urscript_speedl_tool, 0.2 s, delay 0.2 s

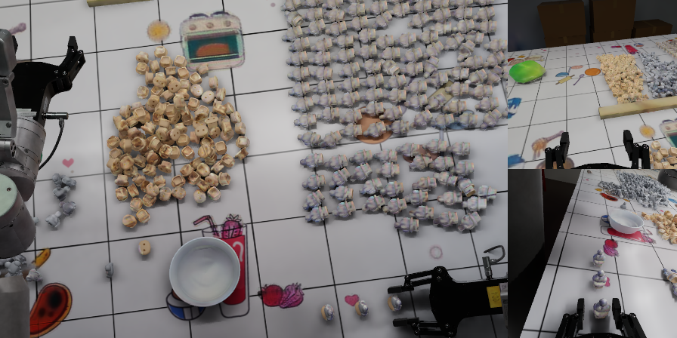R 198 855 92, -94 34 -7, -14 -19 97, 35. L -274 725 405, -2 29 96, 100 4 1, 70. Camera 874, 0 95 31, 100 0 0

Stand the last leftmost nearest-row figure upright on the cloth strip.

speedl(in_tool([0.025, 0.037, -0.040, 0.05, -0.69, 0.10]), a=5) # right
rq_move(147) # right
speedl(in_tool([0.000, 0.000, 0.000, 0.00, 0.00, 0.00]), a=5) # left
rq_move(0) # left
